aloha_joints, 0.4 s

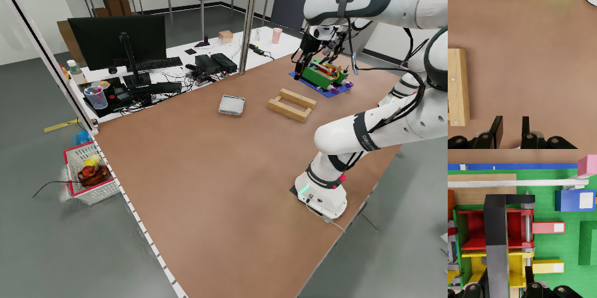R joints -20 2 28 -129 -4 131 -71, 522 -461 195, 2 -1 -100, 99 -15 2, 37. L joints -25 -33 -4 -138 -2 106 140, 336 348 353, 0 0 -100, -23 97 0, 24. Camera -50 1170 752, 47 -48 -74, -66 -75 7
[-0.438, -0.579, -0.063, -2.417, -0.034, 1.848, 2.450, 0.27, -0.350, 0.035, 0.482, -2.257, -0.062, 2.292, -1.241, 0.42]

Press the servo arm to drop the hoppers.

[-0.438, -0.579, -0.063, -2.417, -0.034, 1.848, 2.450, 0.27, -0.341, -0.017, 0.488, -2.141, -0.016, 2.100, -1.256, 0.54]
